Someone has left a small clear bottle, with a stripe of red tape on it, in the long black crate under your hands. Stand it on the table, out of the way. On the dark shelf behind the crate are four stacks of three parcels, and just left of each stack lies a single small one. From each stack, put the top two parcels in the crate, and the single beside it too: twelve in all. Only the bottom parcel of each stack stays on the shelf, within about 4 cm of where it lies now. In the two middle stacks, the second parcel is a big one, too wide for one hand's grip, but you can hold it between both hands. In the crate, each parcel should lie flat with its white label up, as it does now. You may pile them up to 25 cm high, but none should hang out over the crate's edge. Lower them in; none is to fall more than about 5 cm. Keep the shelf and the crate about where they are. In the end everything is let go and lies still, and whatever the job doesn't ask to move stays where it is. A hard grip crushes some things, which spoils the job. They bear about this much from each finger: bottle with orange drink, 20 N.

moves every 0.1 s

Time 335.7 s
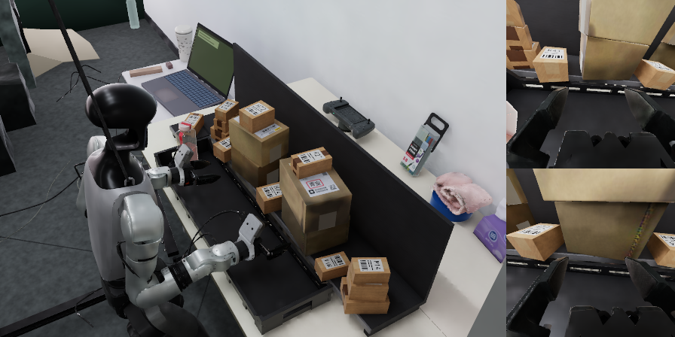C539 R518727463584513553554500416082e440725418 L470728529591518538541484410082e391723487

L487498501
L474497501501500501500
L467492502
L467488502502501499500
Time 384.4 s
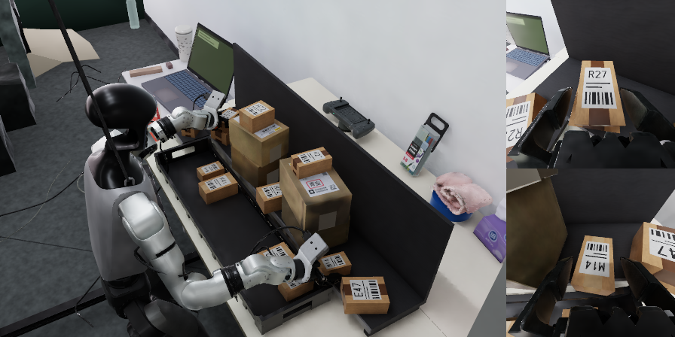C539 R551729438586538536540497408062e469714409 L479720585548550572583500444064e421703530

R500500500500500501466 L500500500500499500467
R499501500500500501479 L500500500500500500480
R500502498500501501491 L500499501501500500491
R500501498499501501491 L500499500501500500491
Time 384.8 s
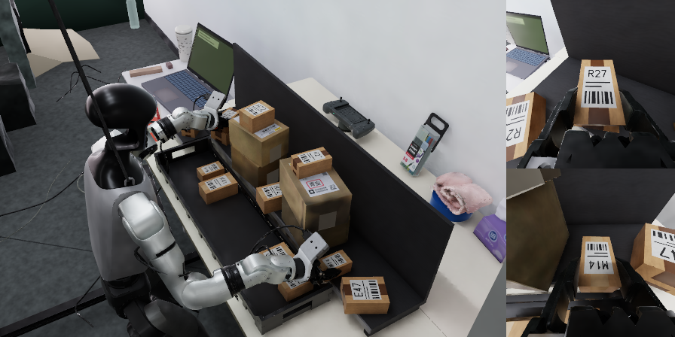C539 R551729439585538536540497409044e469714409 L479720585548550572583500445048e421704530

R500501498499500501491 L499499501501500500491
R497497498 L500494500
R495493497 L500490500
R491484496 L500483500
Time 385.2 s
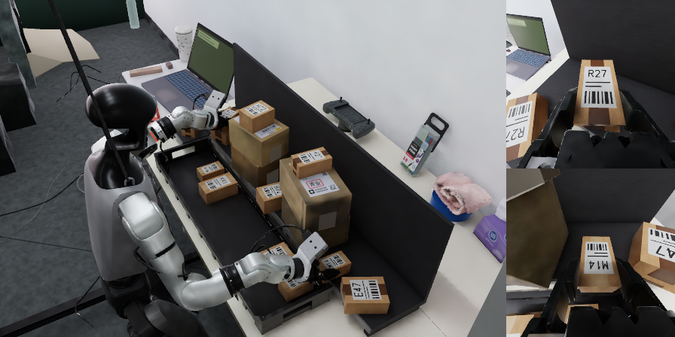C539 R550728438585540535540496408044e469713408 L479719585547550573583502445048e421703530

R489477497 L501476500
R492481500 L501482499
R496490502 L500492499
R499496501 L500497500
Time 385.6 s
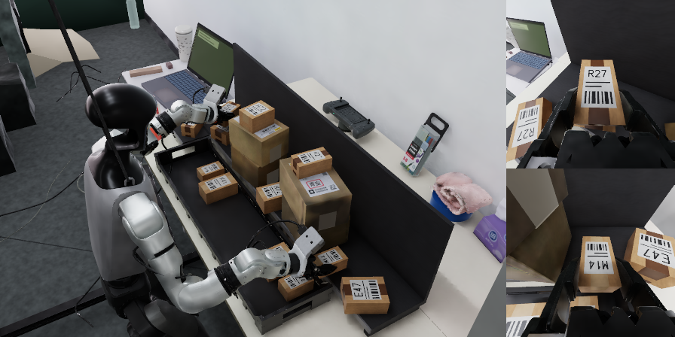C539 R548724437585539536540496408044e468713406 L479714585547550573583502445048e421701531

R500497501 L500497500
R500498501 L500497500
R500498500 L500497500
R500498500 L500498500
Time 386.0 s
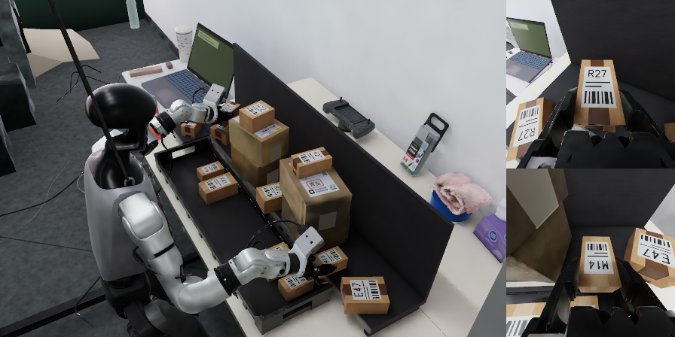C539 R548724437585539535540497408044e468713406 L479714585548550573583501445048e421701531

R500498501
R500498501
hold
hold
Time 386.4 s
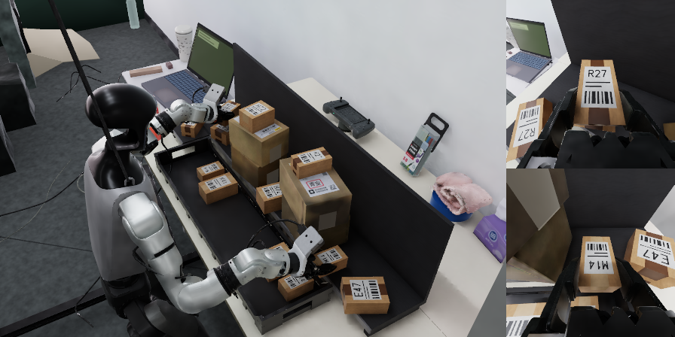C539 R548723437585539536540497408044e468713405 L479714585548549573583501445048e420702531

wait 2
R494500498 L492499490
R487500497 L483499479
R483499496 L478498471500504499490
R482499497501501500490 L479496469500508498490
